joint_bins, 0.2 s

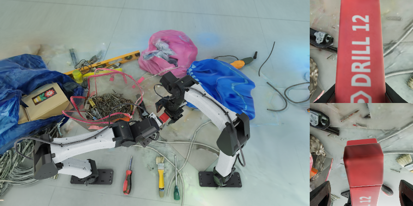R joints 39 105 100 -78 -19 84, 249 -36 182, -11 33 -94, -70 -69 -16, 76. L joints -67 77 62 -48 -20 -14, 177 40 163, 48 -26 -84, -70 -69 -18, 39. Camera -151 0 956, 52 1 -85, 2 -100 0

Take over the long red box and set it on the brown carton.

125 131 140 117 128 125 200 125 120 126 121 126 125 0
